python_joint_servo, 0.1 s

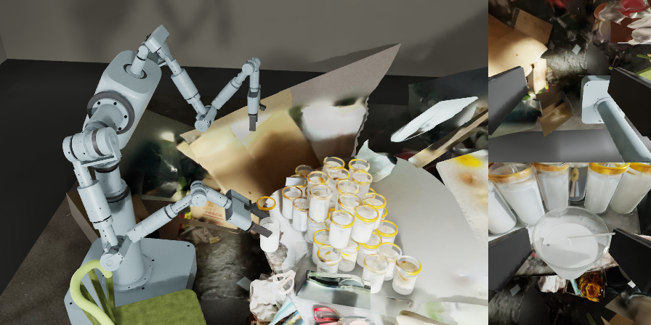R joints 136 -76 -101 -109 13 70 7, 560 -262 112, 78 13 -61, 17 -99 0, 88. L joints -147 -90 101 -114 -11 141 -17, 457 401 161, 0 -3 -100, -2 -100 3, 88. Camera 615 -1624 1325, -8 82 -56, 100 10 0
right.servo_j([2.375, -1.321, -1.758, -1.898, 0.235, 1.221, 0.115])
right.gripper.move(0.088)
left.servo_j([-2.561, -1.572, 1.761, -1.997, -0.188, 2.468, -0.300])
left.gripper.move(0.088)

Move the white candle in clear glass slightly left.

right.servo_j([2.382, -1.326, -1.765, -1.868, 0.232, 1.203, 0.113])
